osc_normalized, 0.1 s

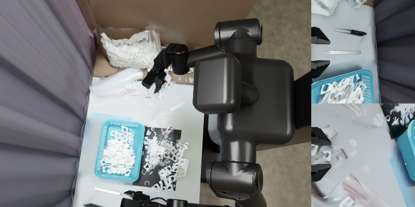R 293 -177 38, 20 38 -90, 89 -45 0, 37. L 350 369 106, 68 -7 -73, -10 -99 0, 32. Camera 232 228 1366, 3 -24 -97, -99 -10 0

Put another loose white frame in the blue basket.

[0.008, 0.010, -0.041, 0.000, 0.000, 0.000, 0.29, 0.000, 0.000, 0.000, 0.000, 0.000, 0.000, 0.36]
